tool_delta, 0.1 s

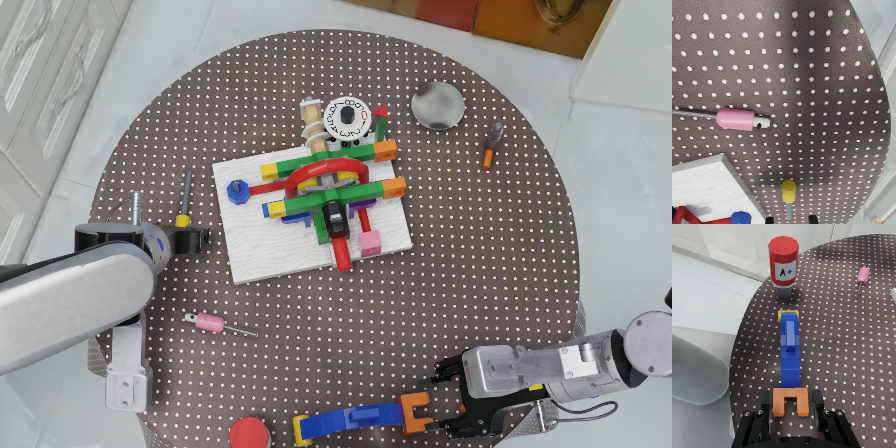R 108 1000 138, -78 62 -11, -15 -1 99, 38. L -187 1006 330, 3 90 43, -100 0 8, 34. Camera 1075, 0 95 32, 100 0 0

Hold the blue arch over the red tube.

R498499500500500500501 L501499501500500500499
